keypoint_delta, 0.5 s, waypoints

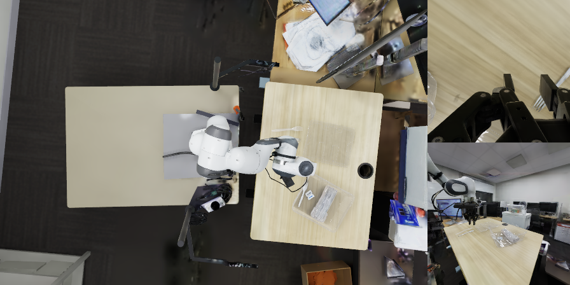R 449 1886 -105, 4 100 3, -51 -1 86, 34. Camera 2023, 2 100 0, 100 -2 0

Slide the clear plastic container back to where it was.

R568519325506500515474500471
